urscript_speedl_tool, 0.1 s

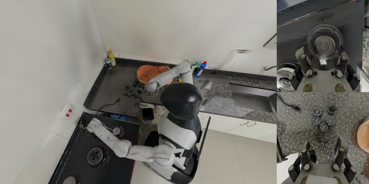R 4 1096 710, -58 77 25, 40 0 92, 87. L -456 1182 323, -42 89 17, 41 2 91, 88. Camera 1201, 1 85 53, 100 -1 0

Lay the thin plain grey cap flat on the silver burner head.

speedl(in_tool([0.000, 0.000, 0.000, 0.00, 0.00, 0.00]), a=5) # right
rq_move(67) # right
speedl(in_tool([-0.022, 0.007, -0.157, -0.06, 0.15, -0.01]), a=5) # left
rq_move(58) # left
